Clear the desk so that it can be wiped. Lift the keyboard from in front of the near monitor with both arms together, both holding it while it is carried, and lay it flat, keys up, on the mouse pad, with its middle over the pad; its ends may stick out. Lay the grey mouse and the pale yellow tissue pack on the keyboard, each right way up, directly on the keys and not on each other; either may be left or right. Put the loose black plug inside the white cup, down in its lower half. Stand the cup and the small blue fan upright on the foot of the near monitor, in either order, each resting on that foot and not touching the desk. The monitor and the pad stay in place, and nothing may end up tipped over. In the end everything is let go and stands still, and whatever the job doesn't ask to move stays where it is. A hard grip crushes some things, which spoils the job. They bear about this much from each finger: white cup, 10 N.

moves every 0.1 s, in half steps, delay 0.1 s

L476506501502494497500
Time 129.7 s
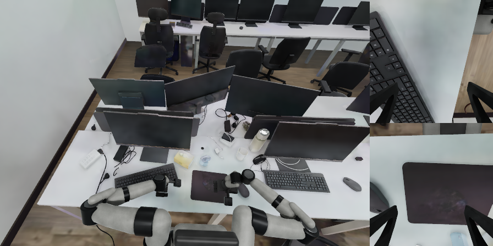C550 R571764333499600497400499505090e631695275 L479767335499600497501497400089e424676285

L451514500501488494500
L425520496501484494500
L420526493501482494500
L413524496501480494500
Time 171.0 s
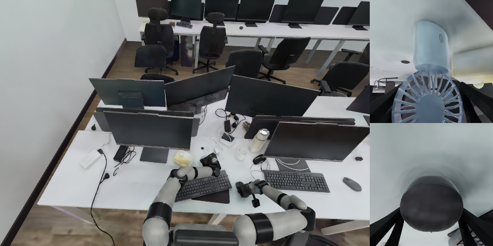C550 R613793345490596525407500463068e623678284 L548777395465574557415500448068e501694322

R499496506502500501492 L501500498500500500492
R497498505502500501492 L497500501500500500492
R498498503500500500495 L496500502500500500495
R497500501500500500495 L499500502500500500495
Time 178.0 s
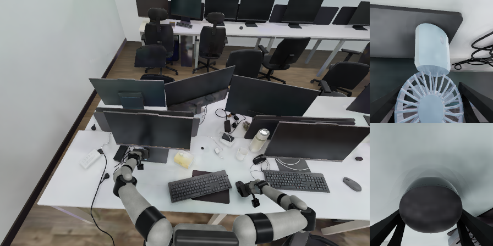C550 R613793346490596526407500463064e623679284 L435775406498574567400500497066e446682310

hold
hold
R502488501 L499498502500500500524
R500476500 L499498502500500500524
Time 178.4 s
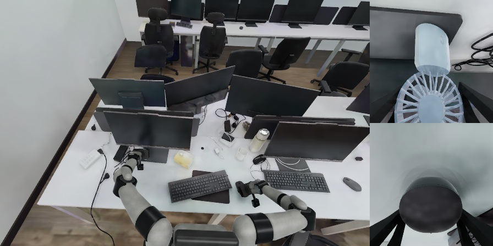C550 R613793346489596526407500463064e623678283 L435775406498574567400500497069e446682310

R501468503 L498500499500500500517
R502466504
R493470503500506500500
R485474502499512502500
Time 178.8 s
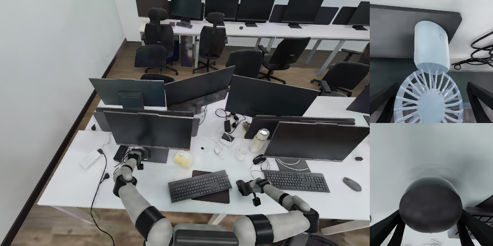C550 R612787346490596526406500465064e623675282 L435774406498574567400500497088e446682310

R480476506500516500500
R488480504500512500500
R484488507500514500500
R480494509498522499500
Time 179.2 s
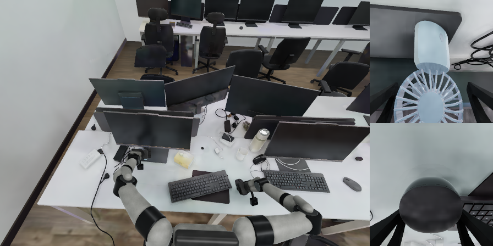C550 R609784346492596527403500474064e623673280 L435774406498574567400500497088e446682310

R469494512500524500500
R479494511502514501500
R477494511502512501500 L501492491
R476494516503520499500 L502486482
